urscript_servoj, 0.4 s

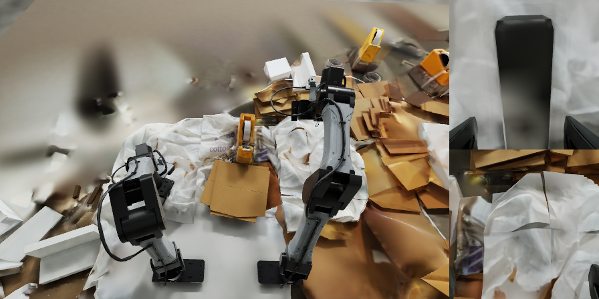R joints -10 117 129 -70 -5 -9, 489 -263 279, 53 -1 -85, -1 -100 1, 98. L joints 20 98 56 -46 3 38, 275 279 44, 6 -3 -100, -32 -95 1, 63. Camera -93 41 916, 55 -1 -83, 2 -100 2
servoj([-0.1791, 2.0447, 2.2500, -1.2278, -0.0878, -0.1499]) # right
rq_move(0) # right
servoj([0.3468, 1.7135, 0.9826, -0.7994, 0.0484, 0.6660]) # left
rq_move(91) # left

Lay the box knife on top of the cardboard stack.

servoj([0.3461, 1.7447, 0.9446, -0.7345, 0.0511, 0.6600]) # left
rq_move(95) # left
